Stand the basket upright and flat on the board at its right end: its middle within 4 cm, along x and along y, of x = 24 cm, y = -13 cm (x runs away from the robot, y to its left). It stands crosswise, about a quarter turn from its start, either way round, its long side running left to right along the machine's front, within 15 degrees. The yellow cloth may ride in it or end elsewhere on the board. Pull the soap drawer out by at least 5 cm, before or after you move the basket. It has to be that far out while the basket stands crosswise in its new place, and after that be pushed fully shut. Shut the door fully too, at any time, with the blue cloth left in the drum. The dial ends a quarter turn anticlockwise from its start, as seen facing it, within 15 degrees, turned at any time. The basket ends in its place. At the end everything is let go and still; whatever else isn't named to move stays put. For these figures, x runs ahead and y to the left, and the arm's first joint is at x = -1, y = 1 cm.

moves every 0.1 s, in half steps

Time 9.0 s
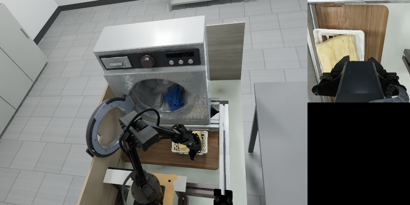C550 R491707359505597524516475596033

R456400529531500493500
R441408537533498493500
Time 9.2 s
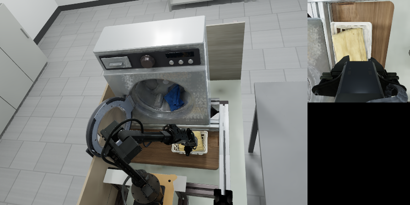C550 R488698361508594534517465592033

R436410542533496493500
R435410544533494493500
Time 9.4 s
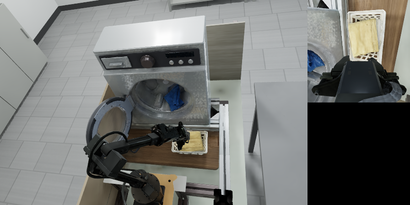C550 R482689365510589545517454587033

R433410543535494494500
R431410542534494491500
